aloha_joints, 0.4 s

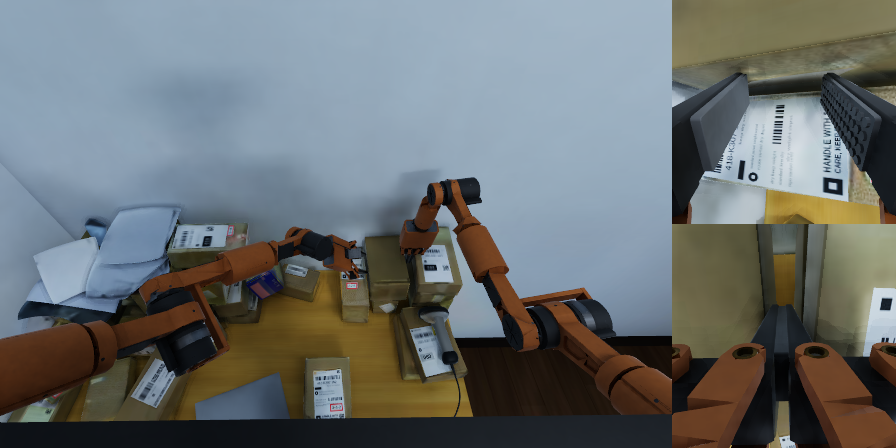R joints 147 -93 -99 -36 3 83 9, 622 -228 194, 18 -2 -98, -2 -100 2, 0. L joints -129 -112 146 -23 -42 28 61, 624 -92 165, 31 -55 -78, -94 -5 -35, 48. Torso joints 164. Base. Camera 59 1 985, 66 -1 -75, -1 -100 0
[-2.253, -1.957, 2.553, -0.410, -0.742, 0.489, 1.064, 0.66, 2.572, -1.620, -1.723, -0.632, 0.056, 1.450, 0.149, 0.00, 0.164, 0.000, 0.000, 0.000]

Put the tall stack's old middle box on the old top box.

[-2.243, -1.928, 2.594, -0.469, -0.751, 0.497, 1.014, 0.66, 2.573, -1.618, -1.715, -0.642, 0.067, 1.464, 0.142, 0.00, 0.164, 0.000, 0.000, 0.001]
